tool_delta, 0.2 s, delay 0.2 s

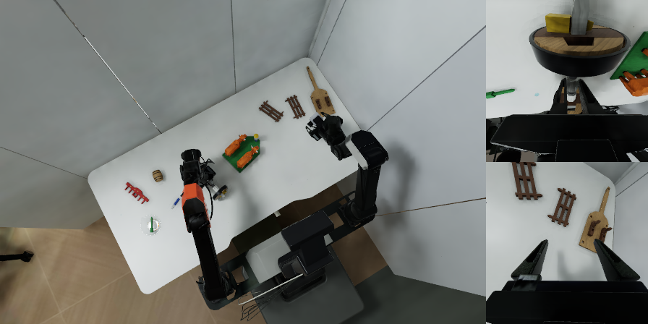R 315 1383 498, -28 65 70, 72 -34 61, 80. L -146 1415 234, 24 97 0, 69 -17 70, 20. Camera 1462, 0 98 22, 100 0 0

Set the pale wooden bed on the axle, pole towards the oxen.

R473546536495499534511 L500500500500500500480
